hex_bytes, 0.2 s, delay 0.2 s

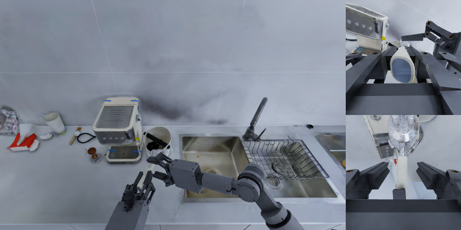R -77 584 332, -79 44 44, 28 88 -38, 59. L -98 564 285, 16 26 95, 94 -32 -7, 20. Base. Camera 988, 0 68 73, 100 0 0

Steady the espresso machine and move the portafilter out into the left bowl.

8008008008008008002F9800800800800800800FFF800800800
